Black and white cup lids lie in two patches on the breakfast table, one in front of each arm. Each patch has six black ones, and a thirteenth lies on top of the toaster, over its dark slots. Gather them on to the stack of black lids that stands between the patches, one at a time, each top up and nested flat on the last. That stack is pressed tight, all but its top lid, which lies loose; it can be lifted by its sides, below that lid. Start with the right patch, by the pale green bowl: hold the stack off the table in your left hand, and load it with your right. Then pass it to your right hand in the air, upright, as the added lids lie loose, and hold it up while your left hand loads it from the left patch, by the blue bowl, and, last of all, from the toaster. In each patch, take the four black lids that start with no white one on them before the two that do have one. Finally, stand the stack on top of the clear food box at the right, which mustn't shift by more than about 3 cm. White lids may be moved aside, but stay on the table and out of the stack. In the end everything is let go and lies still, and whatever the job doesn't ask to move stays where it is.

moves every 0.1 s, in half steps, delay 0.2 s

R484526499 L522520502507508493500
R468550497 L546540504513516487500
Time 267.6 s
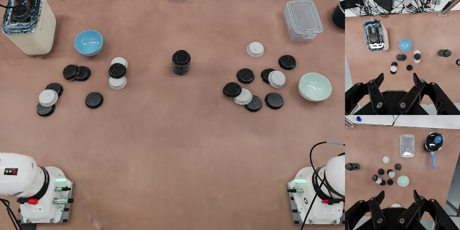C568 R648646412501600495600499509089e636592299 L383643414500600502600501494089e372591295

R470548498 L544538500513516487500
R458558495502502500500 L551544490513518485500
R454562492504504500500 L556540483515522483500
R447570490506506500500 L564542481520524480500
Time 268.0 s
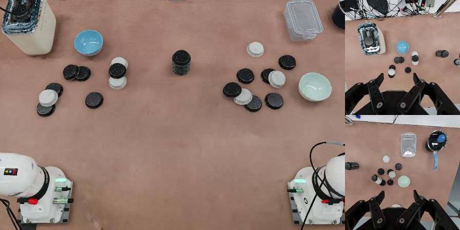C568 R645652412501600493599499510089e636592299 L387649417504600505599497489089e372591295

R455552486504506500500 L550530480517518483500
R453554480504506500500 L548532478517518483500
R453554480506504500500 L552534480517520483500
R447564482506504500500 L560540483520524482500
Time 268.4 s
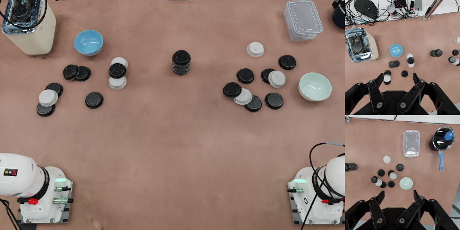C568 R639663413502600493600499509089e635592298 L395656417513599511597490479089e372590290

R455550480506504502500 L548532482517518485500
R453554480506506502500 L550534482517518483500
R451556482506506502500 L551534484518520481500
R445564481506506502500 L559538485520524480500
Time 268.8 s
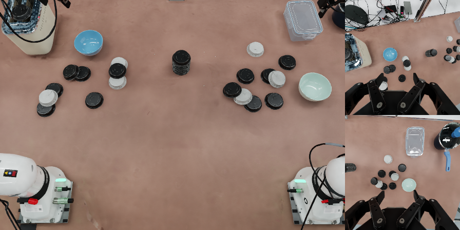C568 R634671412502600494600499509089e634592297 L402662417520597516594485470089e372590287

R453550482504504502500 L546528484517518485500
R451554482504506502500 L545530486517518483500
R449556486506506502500 L549530486520520482500
R445566487506506504500 L555534487522522480500
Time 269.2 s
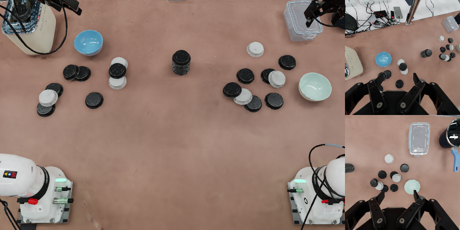C568 R627682411502600495600498508089e633592297 L410669417531593521589480459089e372590286

R453554488504506504500 L541526485517516485500
R451558490504506504500 L543530488517518485500
R448562494504506504500 L547530490517520483500
R442574497504506502500 L555536494520522480500
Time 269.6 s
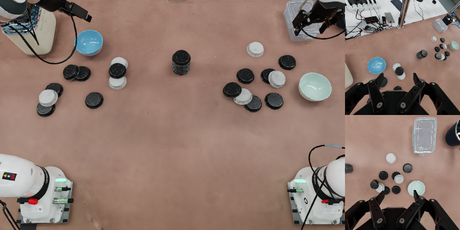C568 R621692409502600496600498508089e632592297 L418676417540588525583477449089e372590286

R452562498502506502500 L542532497515516485500
R450566498502506502500 L544538502515516485500
R450566498502506502500 L550540506517518483500
R444574497502506502500 L557546509520522482500
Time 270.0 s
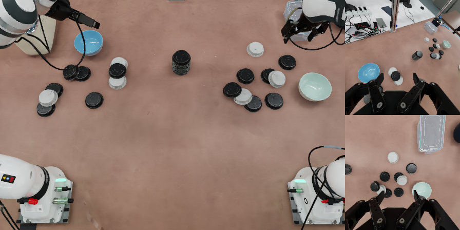C568 R615700408502600497600498507089e631592299 L424680416549583527576474440089e372590286

R452560498502506504500 L544540508515516487500
R450564498502504504500 L546542508515516487500
R450566500504506504500 L549542510517518485500
R444574497504506502500 L557544511520520482500
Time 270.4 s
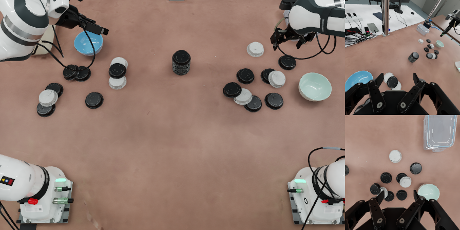C568 R608712408502600497600498506089e629593303 L433688415559576528567473431089e374591291

R452560498502506502500 L543538510517516487500
R450564496502506502500 L545540512517516487500
R450566500502506502500 L551538514517518485500
R446574500504506502500 L561540517520520482500
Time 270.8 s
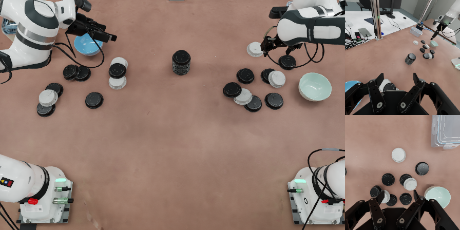C568 R602722407501600498600499505089e627595308 L440695415567569527558474423089e376592297

R456560498 L553532516515518485500
R454564498 L554534521515518483500
R454568498 L560534521518520481500
R448574498 L566538522520522478500
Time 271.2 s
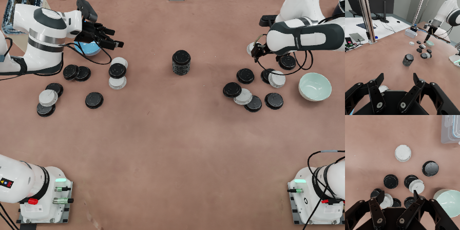C568 R596730407501600499600500504089e625597313 L446701414573563526550476417089e378593302

R458562499 L554532521515518483500
R456566500 L556536521515518483500
R454568502 L560536523518518481500
R449574506 L566538522520520478500
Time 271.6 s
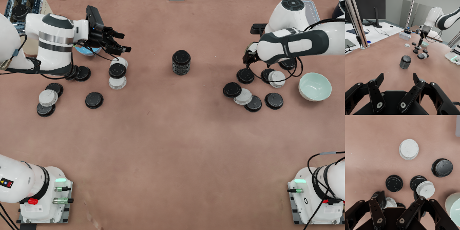C568 R589742405500600499600500504089e622601320 L454708415581554522538479410089e381597312

R455560508 L554532521518516481500
R469538511 L560538521518518481500
R483516515 L566542522520520478500
R493500515 L568540522520520478500
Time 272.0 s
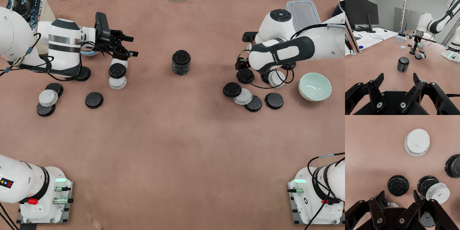C568 R583752404500600498600500503089e618605325 L461715415587546517528483405089e384601320

R497494514 L572550524522522476500
R497494512 L576556526522524474500
R499496508 L572550526522522474500
R500498504 L576552526518518477500
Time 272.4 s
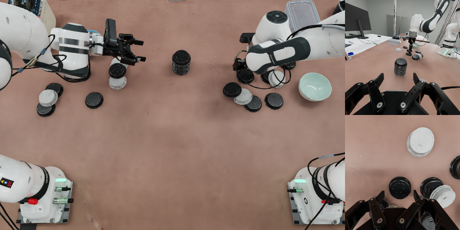C568 R582753405500600499600500503089e617607327 L470722414592537510515490402089e387609330

L578554527516514479500
L580548525516512481500
L562532523511506485500
L554526523509502489500
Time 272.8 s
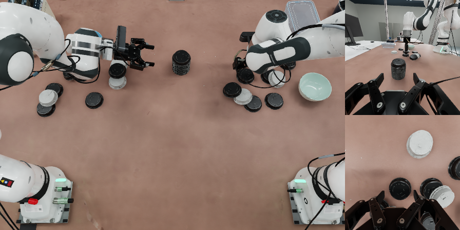C568 R582753406500600500600500502089e617607327 L480731415596529502504496400089e391619340

L549520520505500492500
L547516518505500492500
L545516516504500494500
L541516515504498496500
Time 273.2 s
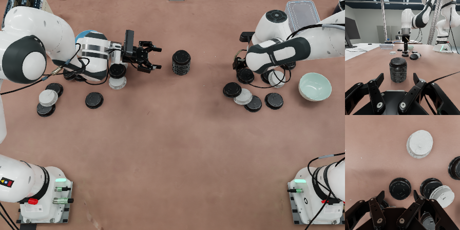C568 R582753406500600500600500502089e617607327 L487737416597525500501499400089e393627346

L535514515504498496500
L531512515
L529512514
L527512516
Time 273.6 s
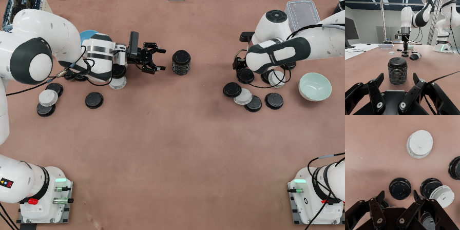C568 R582753406500600500600500502089e617607327 L491740416597524500500499400089e395630347

L527512514
L525508514e522516500
L521504514e520512500
L517502513
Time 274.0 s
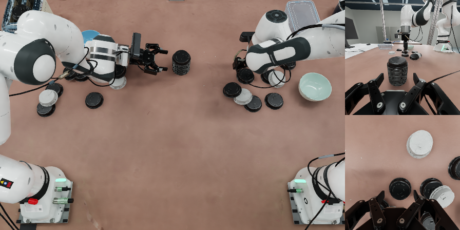C568 R582753406500600500600500502089e617607327 L493742416597523499500499400089e396632348

L511500515
L507500515
L505500516
L505500512
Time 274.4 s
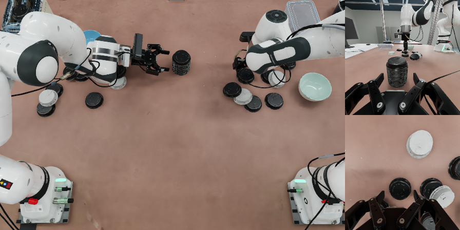C568 R582753406500600500600500502089e617607327 L495742416597523500500499400089e398633348

L505500506
L506500502
hold
hold
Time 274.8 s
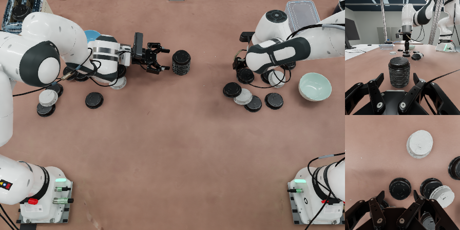C568 R582753406500600500600500502089e617607327 L495742418597523501501500400089e398634348

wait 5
R500512498 L518502499
R502524496 L540504501
R502534496 L558510501
R502538498 L572516502
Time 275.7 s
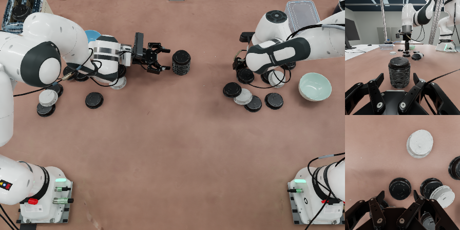C568 R582753406500600500600500502089e617607328 L496742418597523501501501400089e399634348

R502530502 L570520502
R502518504 L564520505
R501508506 L549516508
R501500506 L537512509
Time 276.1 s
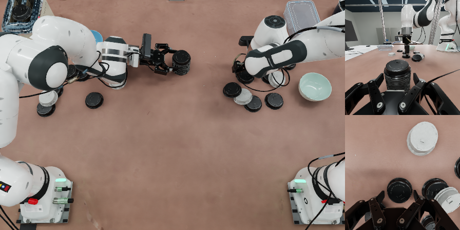C568 R582758405500600499600500503089e616609330 L505743417597522501500502400089e403637348

R501496508 L523508510
R501496508 L513504509494496501500
R501496508 L507502509494496501500
R501496508 L503500506494496501500
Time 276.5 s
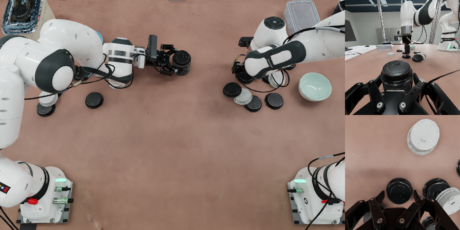C568 R582759404500600499600500503089e616609330 L510745417597522501500503400089e406640348

R501496506500502500460 L502500504
R502498504500502500460 L502500504
R502500500500502500460 L500498504496498500484
R500502498500502500460 L498496504496498500484
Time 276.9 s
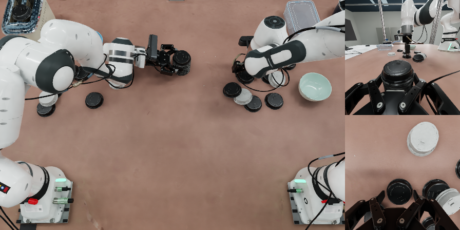C568 R582759405500600500600500503088e616609330 L510745418597523501501502400089e406641348

R500482498500502500460 L498496504498498500485e504496496
R498462498500500500460 L498498504498498500489e506498495
R494434498 L498482502498498500489
R490408497 L500464500498500500489
